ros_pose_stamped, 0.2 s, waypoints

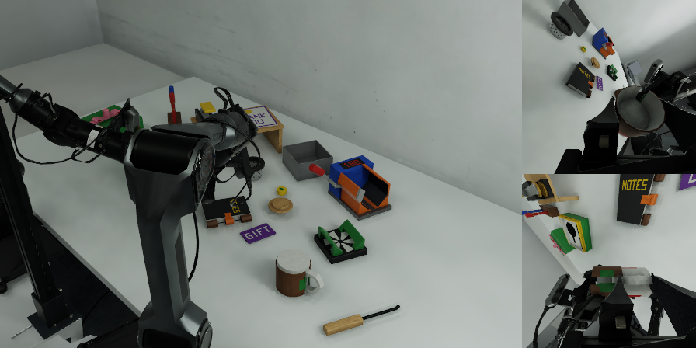R 237 -32 160, -7 64 -77, -41 -72 -56, 48. L 237 51 172, 55 -78 -31, -26 -51 82, 67. Camera -274 -748 738, 60 59 -54, 70 -71 -1
right_pose: {position: {x: 0.2370, y: -0.0321, z: 0.1598}, orientation: {x: -0.922, y: 0.185, z: 0.103, w: 0.324}}
right_gripper: {position: 0.0478}
left_pose: {position: {x: 0.2371, y: 0.0507, z: 0.1720}, orientation: {x: 0.809, y: 0.035, z: 0.318, w: 0.494}}
left_gripper: {position: 0.0672}

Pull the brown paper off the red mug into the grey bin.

right_pose: {position: {x: 0.2356, y: -0.0402, z: 0.1555}, orientation: {x: -0.925, y: 0.180, z: 0.097, w: 0.320}}
right_gripper: {position: 0.0046}
left_pose: {position: {x: 0.2431, y: 0.0565, z: 0.1798}, orientation: {x: 0.808, y: 0.031, z: 0.317, w: 0.496}}
left_gripper: {position: 0.0626}
